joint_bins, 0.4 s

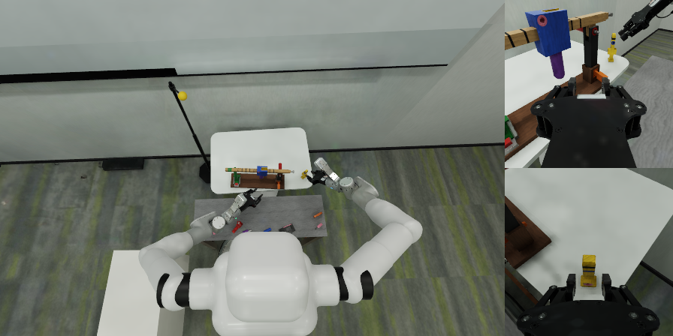R joints 58 53 -105 -65 69 -5 17, 502 -293 99, 54 45 -71, 65 -76 1, 29. L joints -24 34 81 -73 -37 -26 7, 403 -1 125, 63 -72 -28, -76 -65 -1, 35. Camera 37 14 1368, 38 0 -93, -4 -100 -2

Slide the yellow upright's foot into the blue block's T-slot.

126 125 129 131 130 128 125 105 128 128 128 128 128 128 128 129
